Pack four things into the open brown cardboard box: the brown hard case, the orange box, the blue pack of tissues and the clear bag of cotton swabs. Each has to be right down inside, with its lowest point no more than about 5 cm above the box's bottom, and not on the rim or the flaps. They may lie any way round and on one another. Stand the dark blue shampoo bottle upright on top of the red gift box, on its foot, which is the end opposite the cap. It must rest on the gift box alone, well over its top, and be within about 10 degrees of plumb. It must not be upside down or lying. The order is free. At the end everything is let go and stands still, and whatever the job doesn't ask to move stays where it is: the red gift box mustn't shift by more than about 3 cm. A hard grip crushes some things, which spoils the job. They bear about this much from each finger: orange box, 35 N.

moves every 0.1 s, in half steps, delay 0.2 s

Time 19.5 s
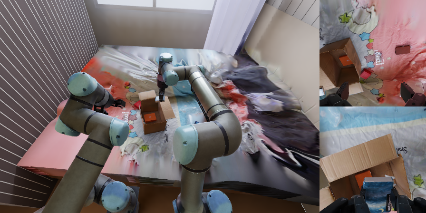C550 R507683417496600497491497400042 L444643367501587549400498505087

R434756466497476484490
R445724454497478486490
R465652460497484492490
R485568479500492496490
R496516494
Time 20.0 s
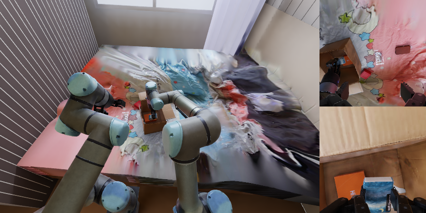C550 R494733411507600495507495400042 L444643367501587549400498505087

hold
hold
hold
R506510500
R512520501500502502490
R516530501
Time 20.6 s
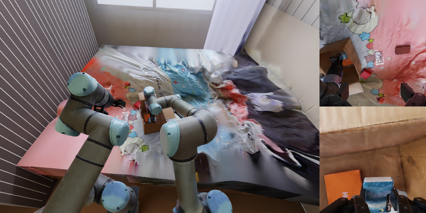C550 R494736410508600496508495400042 L444643367501587549400498505087

R512532501
R506532500
R504532500
R502526500
R502520500
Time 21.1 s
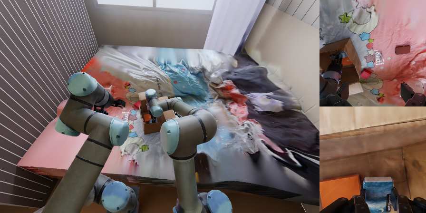C550 R496742410507600496507496400042 L444643367501587549400498505087

R502510500500500500522
R502506500500500498522
R502502500500500498522
R500502502500500500517
R500486502
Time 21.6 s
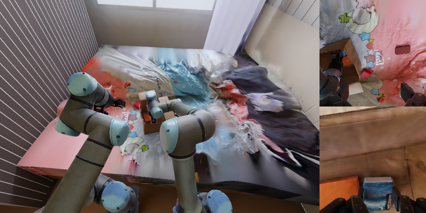C550 R496745410508600496507495400061 L444643367501587549400498505087

R500470502
R506442504
R508422505
R518396499
R526380492
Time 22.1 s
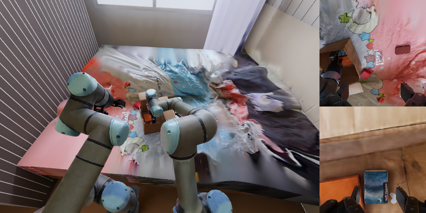C550 R497737411507600496507495400064 L444643367501587549400498505087

R537372478
R540376467
R545384451500500500523
R546392443500500500523
R549400431500500500522
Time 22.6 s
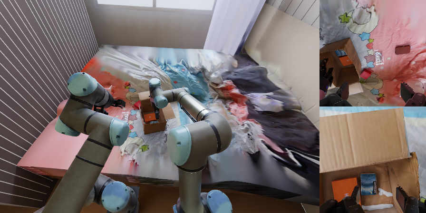C550 R504710405507600496507495400065 L444643367501587549400498505087

R551404424500500500509
R553408418
R553410418
R553412416
R552414414
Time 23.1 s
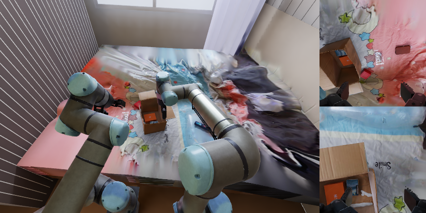C550 R516689388507600495507495400087 L444643367501587549400498505087

R552414414
R552416414
R552416414
R552416412
R552414412
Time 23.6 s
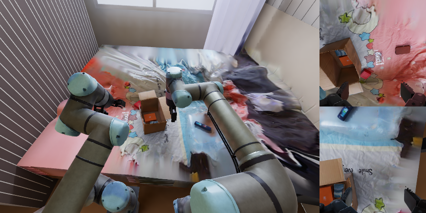C550 R527669368507600495507495400087 L444643367501587549400498505087

R552414414
R553414416
R553414416
R552414414
R552412414
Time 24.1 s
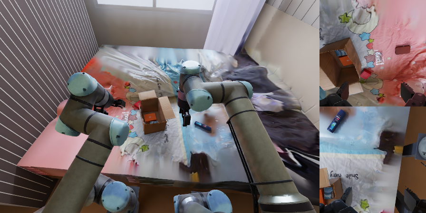C550 R539650349507600495507495400087 L444643367501587549400498505087

R552412414
R553412416
R553414416
R553414416
R552414414
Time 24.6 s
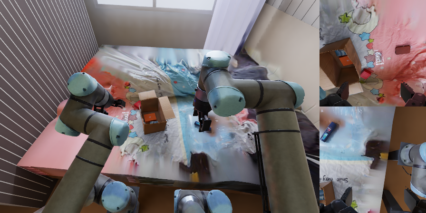C550 R551630329507600495507495400087 L444643367501587549400498505087

R552412414
R547422425
R542432435
R531450452
R523460460
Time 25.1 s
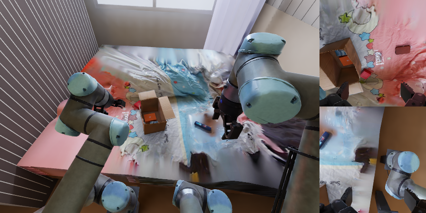C550 R562612312507600496507495400087 L444643367501587549400498505087

R511480479
R503492490
hold
hold
hold
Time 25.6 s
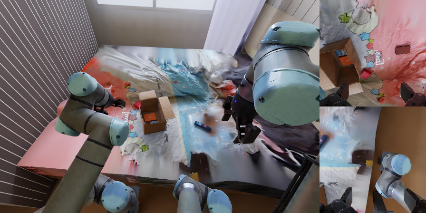C550 R565607307507600496507495400087 L444643367501587549400498505087

L498504506498496498500
L497512522496488496500
L493528547491474491500
L485546573487462487500
L474568594485448481500
L461590609483438479500
L446614616480430477500
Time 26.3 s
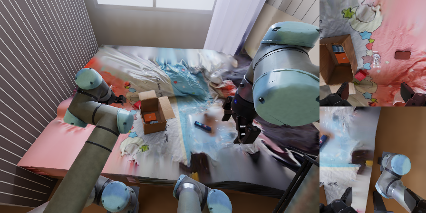C550 R565607307507600496507495400087 L441651379498591542402505483087

L426636619476424478500
L409660614476418476500
L394680601478414475500
L385696584478414477500
L378702564479416479500
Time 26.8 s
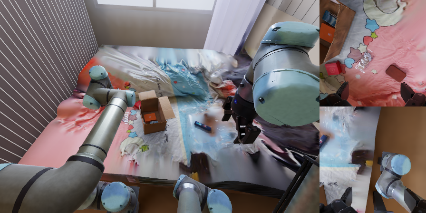C550 R565607307507600496507495400087 L424683405495597523432514428087

L379702542479420481500
L385694522481426483500
L398678505483434487500
L416650496487444489500
L437614490489458493500
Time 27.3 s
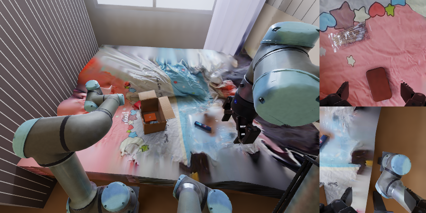C550 R565607307507600496507495400087 L397728414501600505489505401087

L463570492494476494500
L484532495498490498500
L496508498
hold
hold
